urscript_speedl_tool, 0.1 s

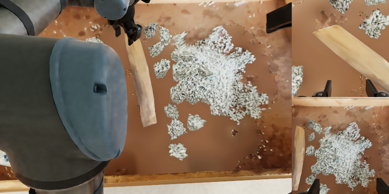R 292 334 333, -3 87 49, 100 -1 8, 87. L -53 645 570, 0 100 0, 77 0 -64, 57. Camera 767, 3 89 46, 100 -3 0

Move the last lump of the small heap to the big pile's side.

speedl(in_tool([0.000, 0.000, 0.000, 0.00, 0.00, 0.00]), a=5) # right
rq_move(0) # right
speedl(in_tool([-0.049, -0.224, 0.031, 0.02, 0.03, -0.24]), a=5) # left
rq_move(91) # left
